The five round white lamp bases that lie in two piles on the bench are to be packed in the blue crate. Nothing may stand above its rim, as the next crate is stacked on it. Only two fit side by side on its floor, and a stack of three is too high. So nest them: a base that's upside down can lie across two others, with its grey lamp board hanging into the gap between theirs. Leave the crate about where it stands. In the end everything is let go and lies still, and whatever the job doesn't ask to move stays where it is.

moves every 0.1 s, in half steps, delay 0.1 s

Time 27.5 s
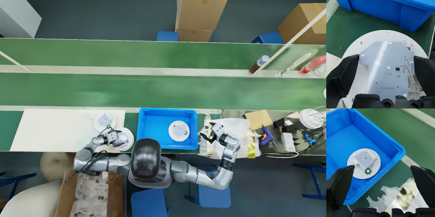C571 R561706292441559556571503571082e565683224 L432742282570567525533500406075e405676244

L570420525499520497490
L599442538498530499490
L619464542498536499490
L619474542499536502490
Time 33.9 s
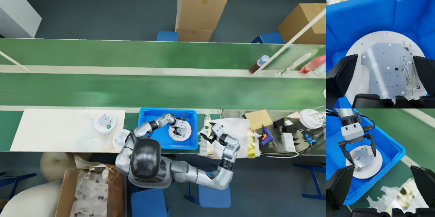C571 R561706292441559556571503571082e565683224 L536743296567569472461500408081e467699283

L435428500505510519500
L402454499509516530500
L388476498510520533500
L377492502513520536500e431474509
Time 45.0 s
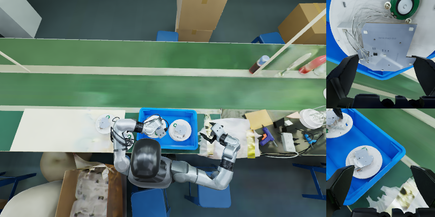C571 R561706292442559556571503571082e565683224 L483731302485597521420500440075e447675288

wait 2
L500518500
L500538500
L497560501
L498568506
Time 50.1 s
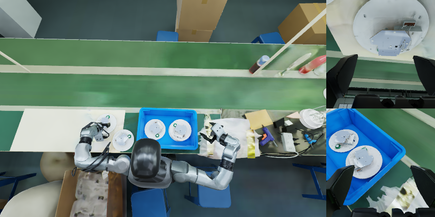C571 R561706292442559556571503571082e565683224 L396745304496590543401501489081e405676249

L499506493
L499506493
L499506493
L499506493
L498504495
hold
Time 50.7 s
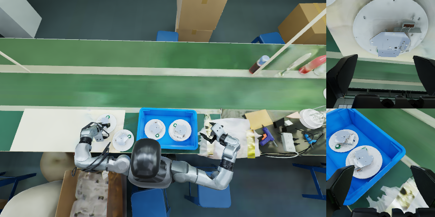C571 R561706292442559556571503571082e565683224 L396745304496590543401501489081e405676249

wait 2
L495518496
L492536492497498501500
L490542498
L491538507
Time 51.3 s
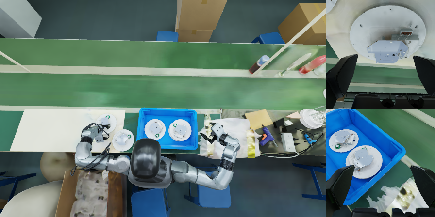C571 R561706292442559556571503571082e565683224 L395749302495591540401499489081e405677251

L491526516
L491518522
L492510525
L491510522e503516519
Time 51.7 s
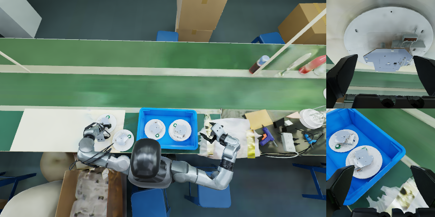C571 R561706292442559556571503571082e565683224 L394755305495591540401499490081e407678257

L491510522e504518517
L494506530
L498500525
L499500508
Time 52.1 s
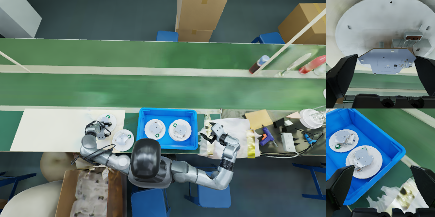C571 R561706292442559556571503571082e565683224 L393757309495591541401499489081e408681261

L498500499501498498481
L499500497500498500481
L499500497500498500487
L501500498500498500488
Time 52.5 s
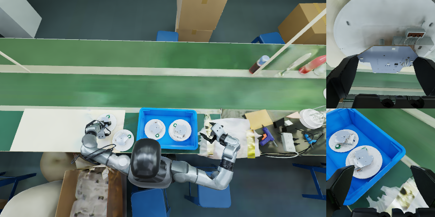C571 R561706292442559556571503571082e565683224 L393757310495591541401499489075e408681261

L501500498498498499488
hold
hold
hold
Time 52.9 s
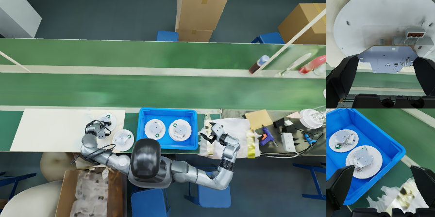C571 R561706292442559556571503571082e565683224 L393757310495591541401499489075e408681261

hold
L498472499
L498444499
L499418497
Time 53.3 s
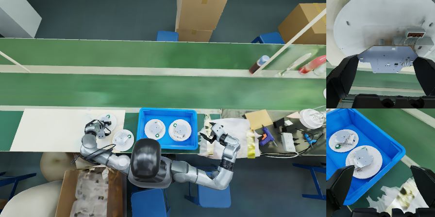C571 R561706292442559556571503571082e565683224 L394756310495591540401500488075e408680261

L501410494
L526418496497498501490
L545432497497494503490
L567454501497492501490
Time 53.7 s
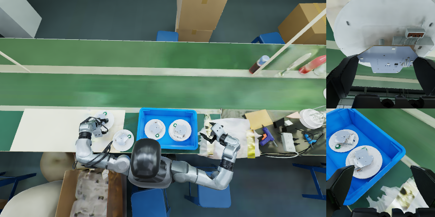C571 R561706292442559556571503571082e565683224 L394740310494591542401501486075e406675254

L580464506501492498490
L587476509502490496490
L590482513503486497490
L596484515503484497490
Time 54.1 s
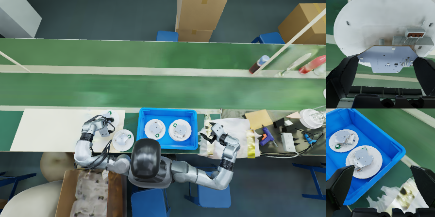C571 R561706292442559556571503571082e565683224 L407734310490592539402499478075e406674252

L600484515505484498490
L600484510503482497490
L599486508503482497490
L596488504503480497490
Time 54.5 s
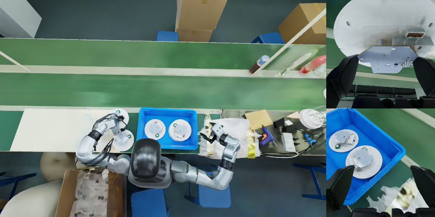C571 R561706292442559556571503571082e565683224 L424732311486591539405498470075e408673257

L594488503505480498490e523508553
L591486500505478498490e528512558
L592480504506478496490
L593472505511478496490
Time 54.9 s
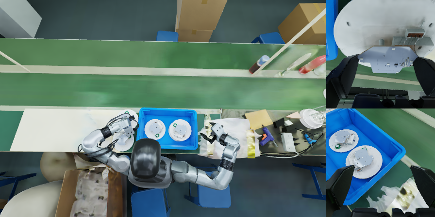C571 R561706292442559556571503571082e565683224 L441732311482592536408497461075e413674267

L587482494506474496490
L588486488506472496490
L589486486506472496490
L589486480505470498490
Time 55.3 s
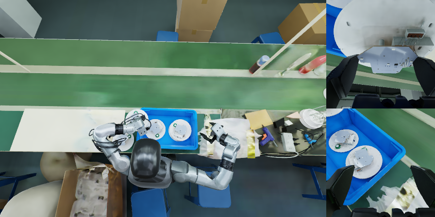C571 R561706292442559556571503571082e565683224 L458731309478591535413498451075e426674280

L589486475505466498490e615488541
L593486470506464496490e628484527
L590488467506460496490
L572500470503464497490
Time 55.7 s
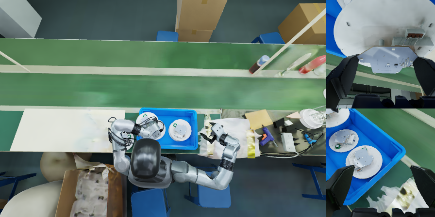C571 R561706292442559556571503571082e565683224 L474730304474591534419499441075e445674287

L561504480504470495490
L530500496504480495490
L514496504504490495490
L502494505503494497490
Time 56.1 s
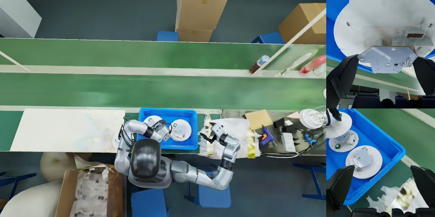C571 R561706292442559556571503571082e565683224 L485732298469590529430499429075e461676287

L503494503e501488498
L503494503e501488498
L503494503
L502494505
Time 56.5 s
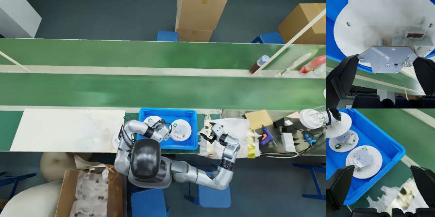C571 R561706292442559556571503571082e565683224 L485732298468591528431498427075e461675286

L502494505
L502492505
L502492505
L502492505
L502492505
L502492505
L503494503
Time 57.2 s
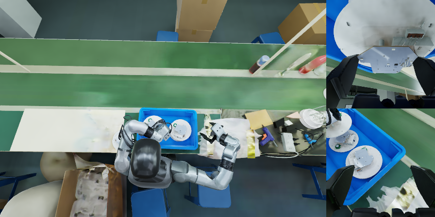C571 R561706292442559556571503571082e565683224 L485731298468590529431499427075e462675286

L501496503
L502498501
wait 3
L502518501
L502538501
L502558501
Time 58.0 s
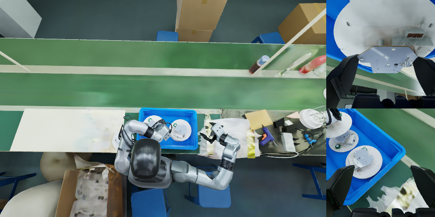C571 R561706292442559556571503571082e565683224 L485733298469591528432499427075e462676286

L502564505
L501554507
L499542508e510518498
L499530506e508508497
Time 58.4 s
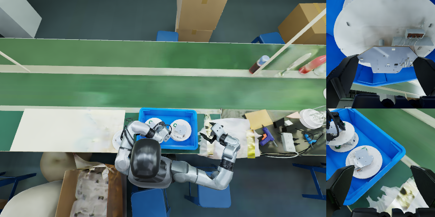C571 R561706292442559556571503571082e565683224 L486743298470591529431500427075e463684287

L494528499
L496516500
L497508501
L498504499500502500514
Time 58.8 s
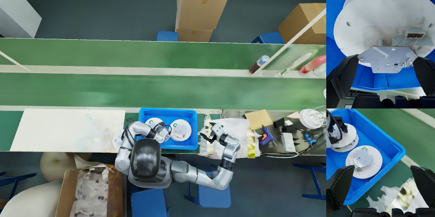C571 R561706292442559556571503571082e565683224 L486747299470591530432501427075e464685287

L498504499500502500507
L499504497498500499505
L497504497
L497502497
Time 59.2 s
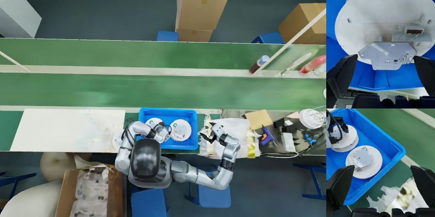C571 R561706292442559556571503571082e565683224 L486747299470591530431502427081e464685287

hold
L496472498
L496442498498498499500
L478432495486484487500
L462440488473470476500
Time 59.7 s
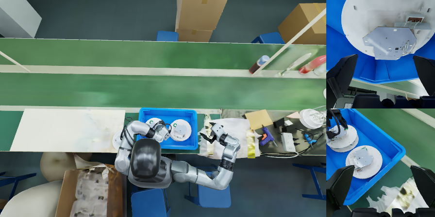C571 R561706292442559556571503571082e565683224 L485740300471591530433503426081e461681287

L454464485470462468500
L462482482474466465500
L458496482477462462500e406510490
L455496487481458459500e398516480
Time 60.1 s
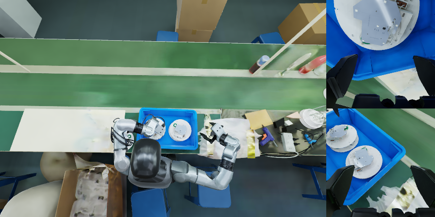C571 R561706292442559556571503571082e565683224 L476734299484598510454501411081e444679288

L453498482483458458500
L453500482488458458500
L457498484492460462500
L459498484498462464500
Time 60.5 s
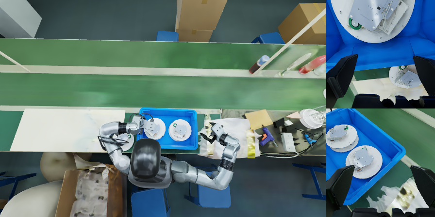C571 R561706292442559556571503571082e565683224 L465734297507600498483500401081e425683281

L463498484500468470500
L465498485503470473500
L469498487504472476500
L467500486506472476500
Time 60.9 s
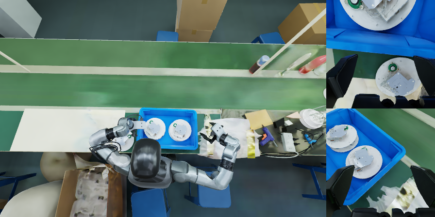C571 R561706292442559556571503571082e565683224 L456736294524597501507499400081e413687269

L471500486506476481500
L476500485507478483500
L478500484506480485500
L476504481504478486500
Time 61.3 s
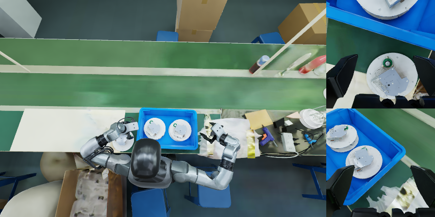C571 R561706292442559556571503571082e565683224 L448737291531595508525500403081e406684257

L477504482506478487500
L476506481506476487500
L472512475503474488500
L466520468500472489500
